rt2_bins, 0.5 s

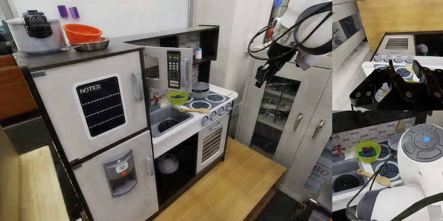R 466 -235 216, 32 -25 -92, 16 97 -21, 45. Camera 234 444 468, 66 -57 -50, -67 -74 -4

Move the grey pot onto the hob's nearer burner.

0 171 108 115 131 113 113 123
